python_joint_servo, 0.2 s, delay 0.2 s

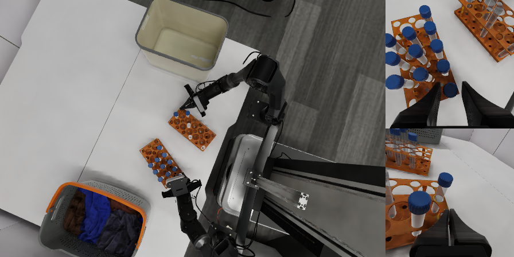R joints -3 115 -37 -58 -57 -4, 384 -178 71, 62 67 -40, 78 -55 28, 0. L joints -27 85 -35 -56 18 74, 273 116 106, 39 -46 -80, -77 -64 -1, 31. Camera 270 8 1033, 3 -12 -99, -92 -39 1
right.servo_j([-0.049, 2.011, -0.638, -1.012, -1.003, -0.071])
right.gripper.move(0.000)
left.servo_j([-0.475, 1.475, -0.605, -0.985, 0.313, 1.297])
left.gripper.move(0.031)

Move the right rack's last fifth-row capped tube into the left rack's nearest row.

right.servo_j([-0.049, 2.021, -0.628, -1.012, -0.983, -0.070])
left.servo_j([-0.496, 1.410, -0.720, -0.649, 0.444, 0.937])
left.gripper.move(0.030)
